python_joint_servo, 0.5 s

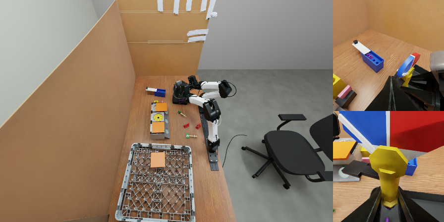R joints -40 46 17 -3 -37 -21, 259 -341 154, 90 0 -43, 0 -100 0, 23. L joints -61 117 87 9 4 -5, 288 -288 236, 39 -85 -34, -88 -45 11, 0. Camera 379 622 1060, 0 -61 -79, -100 0 0
right.servo_j([-0.705, 0.795, 0.297, -0.059, -0.642, -0.360])
right.gripper.move(0.023)
left.servo_j([-1.062, 2.037, 1.527, 0.151, 0.075, -0.085])
left.gripper.move(0.000)

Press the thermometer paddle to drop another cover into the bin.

right.servo_j([-0.704, 0.790, 0.319, -0.054, -0.663, -0.353])
right.gripper.move(0.000)
left.servo_j([-1.094, 2.108, 1.462, 0.204, 0.057, -0.097])
